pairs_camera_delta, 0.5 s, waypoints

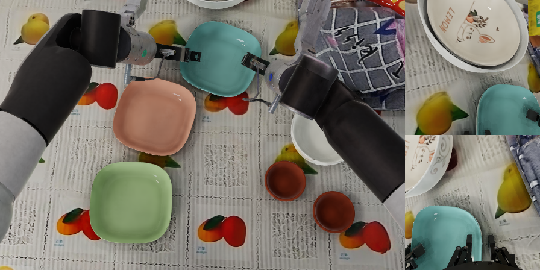R 104 -135 1033, -20 -26 95, 87 40 29, 25. L -38 -153 1037, 47 -5 88, 87 17 -45, 25. Camera 981, 0 -28 -96

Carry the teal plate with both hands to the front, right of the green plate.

R: position x=+0 y=+0 z=+0 grip=-25 | L: position x=+0 y=+0 z=+0 rotation rx=+0.2 ry=-0.1 rz=+0.4 grip=-25
